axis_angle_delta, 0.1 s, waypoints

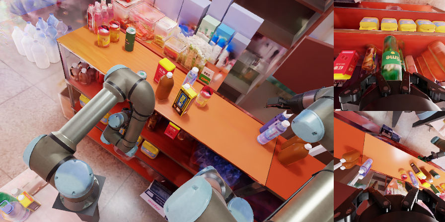R 374 -365 1224, 50 -3 -86, 1 100 -3, 88. L 601 186 577, 71 -28 -65, 37 93 0, 59. Camera -169 152 1730, 59 -12 -79, 15 -95 26

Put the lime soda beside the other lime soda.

left position: 2.1 -0.9 -0.7; rotation: 0.00 -0.05 1.00 0.8; gripper: 2.0
